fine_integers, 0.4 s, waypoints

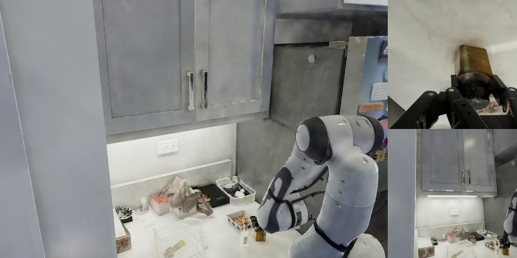R 410 -184 56, 41 -18 -89, 40 92 0, 46. Camera -325 714 851, 77 -56 -30, -59 -81 0
40963,-18403,5630,5458,26285,-1292,4593

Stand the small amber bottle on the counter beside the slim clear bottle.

40966,-18309,5712,5455,26296,-1286,6441
